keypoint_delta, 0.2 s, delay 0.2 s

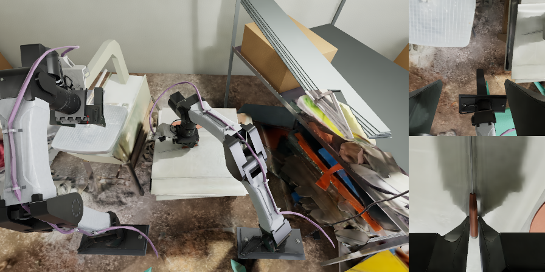R -47 782 441, -24 97 -8, -20 3 98, 11. L -337 528 372, 1 89 46, 100 -1 1, 87. Camera 811, 1 85 53, 100 -1 0

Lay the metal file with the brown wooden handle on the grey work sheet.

R518467476489501534507500513 L500500500
